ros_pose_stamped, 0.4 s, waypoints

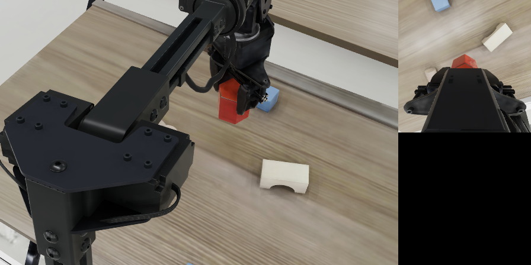R 354 37 136, -2 0 -100, -43 -90 1, 37. Camera -23 -120 583, 54 29 -79, 48 -88 0
pose: {position: {x: 0.3536, y: 0.0374, z: 0.1364}, orientation: {x: 0.975, y: -0.222, z: -0.008, w: 0.003}}
gripper: {position: 0.0367}

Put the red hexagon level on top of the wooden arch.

pose: {position: {x: 0.3494, y: -0.0260, z: 0.1125}, orientation: {x: 0.982, y: -0.191, z: -0.009, w: 0.003}}
gripper: {position: 0.0260}
